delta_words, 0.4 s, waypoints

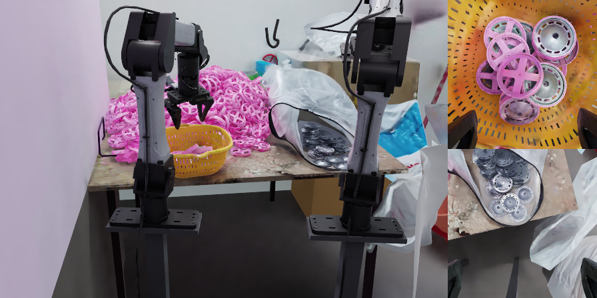R 369 247 1122, 4 90 44, 100 -1 -8, 98. L -96 400 1176, -2 99 15, 82 -7 57, 80. Camera 554, 0 38 92, 100 -1 0

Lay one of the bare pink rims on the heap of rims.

R right 0 open 1 L left 14 down 76 away 5 tipnear 2 ccw 9 tipright 8 open 12
